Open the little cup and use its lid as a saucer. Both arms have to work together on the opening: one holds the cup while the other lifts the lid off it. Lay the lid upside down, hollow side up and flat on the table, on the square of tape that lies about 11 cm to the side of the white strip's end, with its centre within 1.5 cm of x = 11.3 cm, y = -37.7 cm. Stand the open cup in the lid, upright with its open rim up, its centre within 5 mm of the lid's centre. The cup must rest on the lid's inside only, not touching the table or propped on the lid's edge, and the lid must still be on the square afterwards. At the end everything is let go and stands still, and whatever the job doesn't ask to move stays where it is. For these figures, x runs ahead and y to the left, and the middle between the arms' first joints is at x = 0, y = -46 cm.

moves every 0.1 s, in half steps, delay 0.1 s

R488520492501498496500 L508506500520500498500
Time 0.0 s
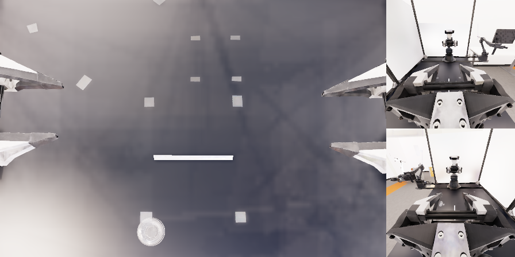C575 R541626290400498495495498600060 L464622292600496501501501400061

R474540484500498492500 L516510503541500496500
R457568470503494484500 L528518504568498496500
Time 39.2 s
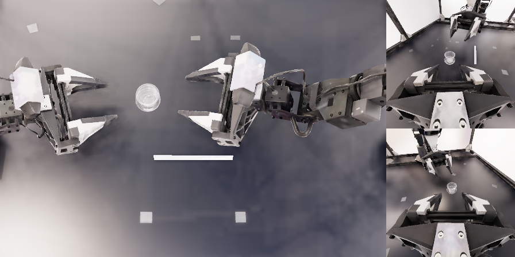C575 R496681318408534517518497598059 L468684318591531529529502404059

L499498496
L499498496
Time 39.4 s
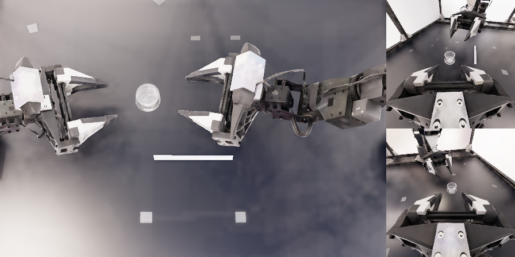C575 R496681318408534517518497598059 L468684318591531529529502404059

L501496496
L501498496
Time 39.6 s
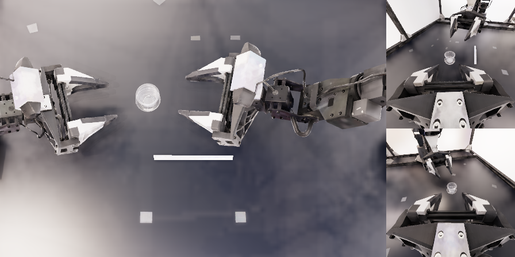C575 R496681318408534517518497598059 L468684318591531529530502404059

done
